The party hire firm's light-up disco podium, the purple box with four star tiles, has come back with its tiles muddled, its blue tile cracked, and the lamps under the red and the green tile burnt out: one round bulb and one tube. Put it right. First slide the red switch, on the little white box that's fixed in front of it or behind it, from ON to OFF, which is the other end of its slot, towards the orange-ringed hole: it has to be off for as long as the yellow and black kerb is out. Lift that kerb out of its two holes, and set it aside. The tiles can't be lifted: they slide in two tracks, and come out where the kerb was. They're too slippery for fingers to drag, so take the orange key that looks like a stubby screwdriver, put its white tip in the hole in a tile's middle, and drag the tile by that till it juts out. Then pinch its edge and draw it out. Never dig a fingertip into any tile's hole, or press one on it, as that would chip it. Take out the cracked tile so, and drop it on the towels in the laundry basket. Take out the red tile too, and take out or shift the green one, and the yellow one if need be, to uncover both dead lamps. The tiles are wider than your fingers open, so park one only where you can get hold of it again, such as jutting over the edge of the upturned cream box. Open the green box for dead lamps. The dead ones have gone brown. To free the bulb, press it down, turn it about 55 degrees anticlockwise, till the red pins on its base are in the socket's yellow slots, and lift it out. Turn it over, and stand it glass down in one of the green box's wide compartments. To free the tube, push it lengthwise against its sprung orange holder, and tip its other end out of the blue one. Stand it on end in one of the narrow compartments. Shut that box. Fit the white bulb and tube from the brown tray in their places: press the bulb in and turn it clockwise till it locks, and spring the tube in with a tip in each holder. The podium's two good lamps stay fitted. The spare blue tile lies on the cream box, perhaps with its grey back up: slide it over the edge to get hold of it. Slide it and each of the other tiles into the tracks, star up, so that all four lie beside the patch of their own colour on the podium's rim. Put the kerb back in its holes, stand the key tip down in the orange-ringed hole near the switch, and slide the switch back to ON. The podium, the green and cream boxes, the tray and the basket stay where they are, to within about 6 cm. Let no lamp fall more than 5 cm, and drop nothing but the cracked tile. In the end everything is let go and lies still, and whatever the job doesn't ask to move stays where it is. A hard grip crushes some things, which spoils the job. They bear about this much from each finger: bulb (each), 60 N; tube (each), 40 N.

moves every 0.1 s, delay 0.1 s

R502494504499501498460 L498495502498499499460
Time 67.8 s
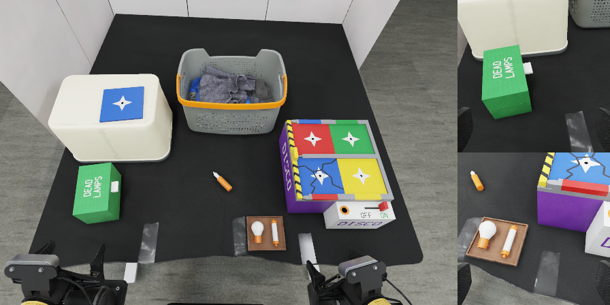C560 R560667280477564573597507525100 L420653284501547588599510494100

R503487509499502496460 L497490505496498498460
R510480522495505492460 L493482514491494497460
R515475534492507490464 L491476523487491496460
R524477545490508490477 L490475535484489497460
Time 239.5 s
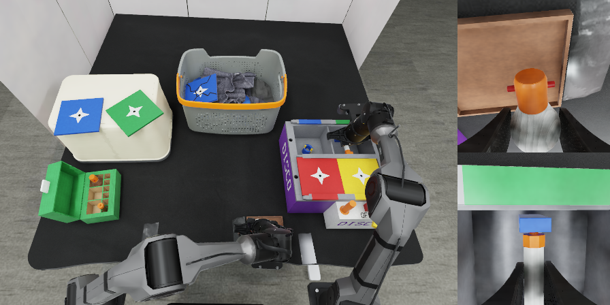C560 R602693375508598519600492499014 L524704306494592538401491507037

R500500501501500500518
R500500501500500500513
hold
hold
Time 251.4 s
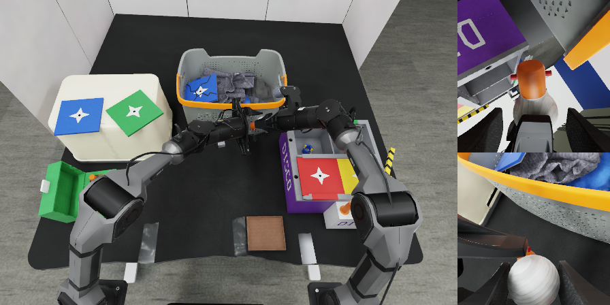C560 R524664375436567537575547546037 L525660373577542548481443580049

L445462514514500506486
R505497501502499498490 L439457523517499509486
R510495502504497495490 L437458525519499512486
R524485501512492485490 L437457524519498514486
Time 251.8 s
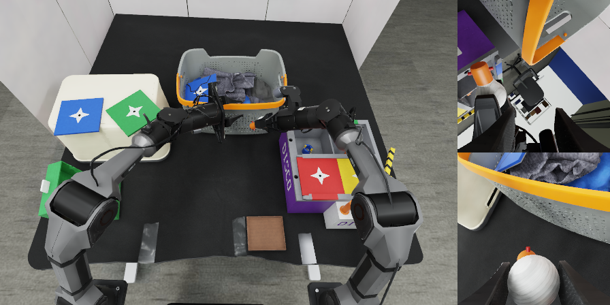C560 R524664375436567537576546547037 L507647379574539555484431571028

R536476499519486477490 L437457522519498515486
R552469500523483469490 L436457520518497516489
R561468500523482464490 L435458519517496517491
R569488501516482460490 L433460517516494518494
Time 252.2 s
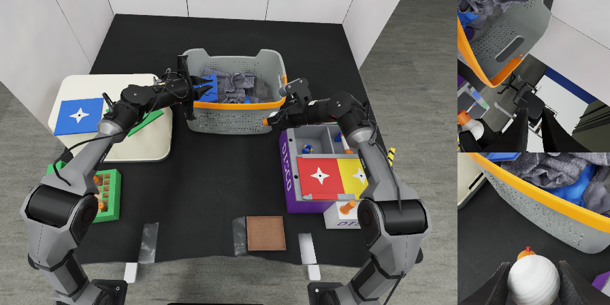C560 R535656375448574542575516564037 L486632388567536565494416553007

R574508501509482457490 L431461515515493518500
R568538499497484462490 L429464513513492519500
R560559499489486467490 L428467512512491520500
R548572500483488475490 L426473508509489520500
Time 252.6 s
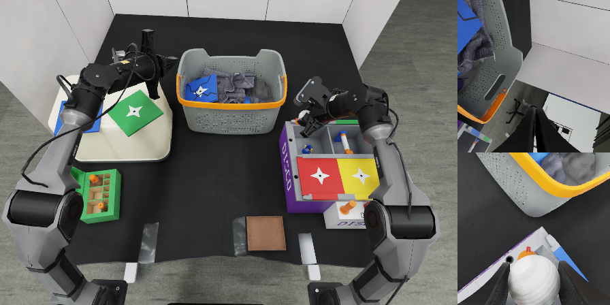C560 R557658374475587542560480577037 L463619395554536576509408537000

R540576501481490480490 L424477505507488520500
R527560501485493488490 L422483501505487520500
R518545501489496493490 L421487499503487520500
R510525500493498496490 L420495493499486519500
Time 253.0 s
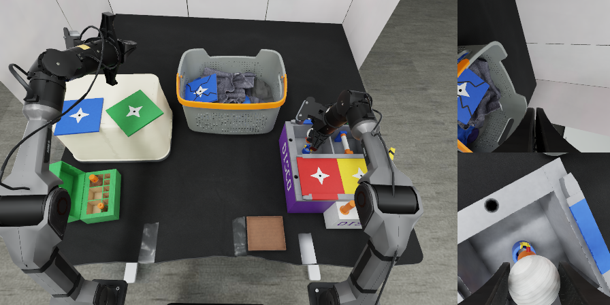C560 R569681373490597523548485586037 L437611398535539585525408531000

R507512500496499498490 L420502489496485519500
R506506499 L422514482492485517500
R505504500 L424521477489485516500
R505505499 L429527471487486514500
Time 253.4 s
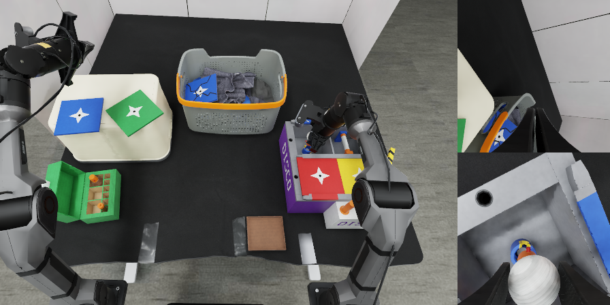C560 R570684373491597521547486587037 L410612396512547587538416540000

R505505499 L432532467485486512500
R504505499 L439541462482487509500
R502503499 L445547458480488507500
R501502500 L452551453479489506500
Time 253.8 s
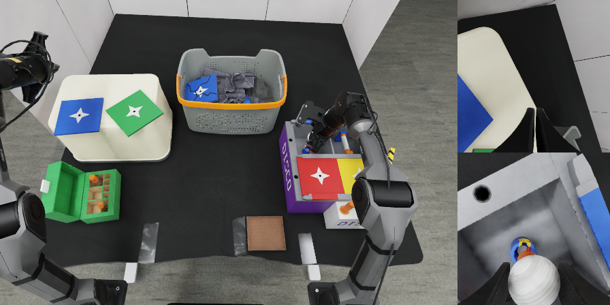C560 R570685373491598519547487587037 L387623385491561579541430559000

L456552450478489505500
L463554448478490503500
L468556447478491501500
L473557444478491499500
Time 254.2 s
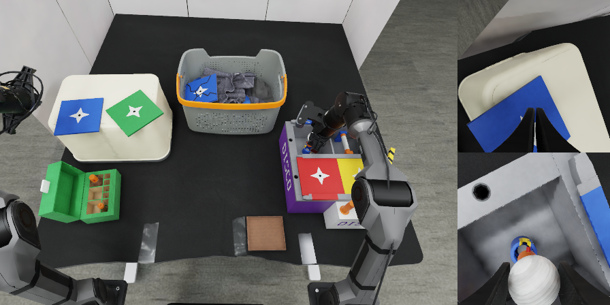C560 R571685373491598519547487588037 L373640369479578560537450578000

L477556442477492498500
L484557441477493497500
L489559440476494496500
L495560440476494494500
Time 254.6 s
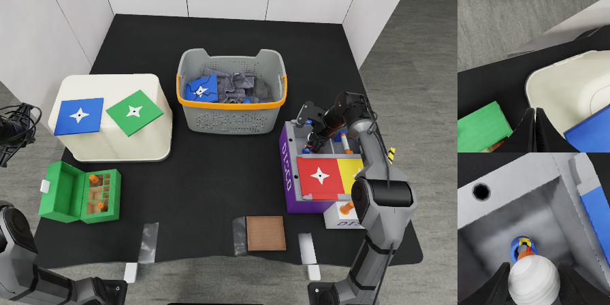C560 R571685373491598519547487588037 L365659350476590536529472591000

L499559439476495493500
L503551448480496493500
L506544456483497493500
L505530473489498495500
